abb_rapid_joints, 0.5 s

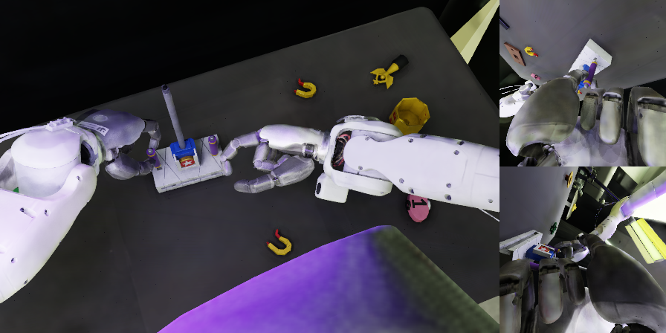R joints 58 -47 4 82 -51 0 24, 429 -41 126, -22 97 -12, -93 -17 31, 23, tips -29 -80 199, -24 -108 196, -14 -76 99, 6 -79 90, 22 -88 79. L joints 82 -35 -10 72 -94 13 4, 534 68 88, -8 -24 -97, 94 -35 1, 13, tips -41 85 193, -38 105 192, -18 73 100, 1 74 93, 22 80 85. Camera 187 29 789, 35 -14 -93, -37 -93 0
T_ROB_R: MoveAbsJ [57.7,-47.4,3.6,82.0,-51.2,0.5,23.5], vmax, fine, tool0;
T_ROB_R: g_MoveTo 23.2;
T_ROB_R: Set_thumb [-29.0,-79.9,198.8];
T_ROB_R: Set_index [-24.0,-107.6,195.6];
T_ROB_R: Set_middle [-13.6,-76.4,99.5];
T_ROB_R: Set_ring [5.9,-79.0,90.2];
T_ROB_R: Set_little [22.2,-87.8,79.2];
T_ROB_L: MoveAbsJ [81.6,-35.1,-10.1,71.7,-94.0,13.5,3.9], vmax, fine, tool0;
T_ROB_L: g_MoveTo 12.7;
T_ROB_L: Set_thumb [-40.6,85.4,192.8];
T_ROB_L: Set_index [-38.4,105.1,192.1];
T_ROB_L: Set_middle [-18.3,73.3,99.9];
T_ROB_L: Set_ring [1.0,74.2,93.0];
T_ROB_L: Set_little [21.6,80.3,85.3];

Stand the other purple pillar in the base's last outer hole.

T_ROB_R: g_MoveTo 25.5;
T_ROB_R: Set_index [-23.7,-106.8,195.2];
T_ROB_L: MoveAbsJ [80.9,-34.6,-10.1,70.5,-93.9,13.1,4.7], vmax, fine, tool0;
T_ROB_L: g_MoveTo 0.0;
T_ROB_L: Set_ring [1.1,74.1,93.1];
